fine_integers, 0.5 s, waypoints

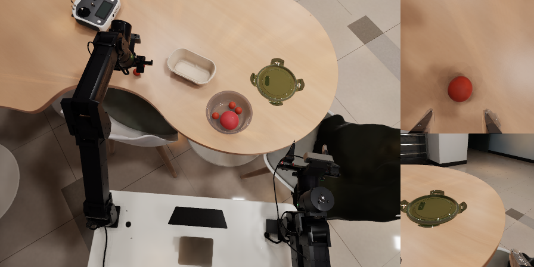R 246 -323 153, 99 -11 -11, -11 -99 3, 88. L 533 287 62, 26 0 -97, -2 -100 -1, 40. Camera 23 9 915, 30 1 -95, 7 -100 2
24612,-32272,15335,22643,-912,20277,8780,53326,28724,6247,-31091,330,-4130,4043

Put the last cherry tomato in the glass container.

24613,-32270,15341,22644,-912,20278,8780,54749,28667,2033,-31068,228,-4225,3600
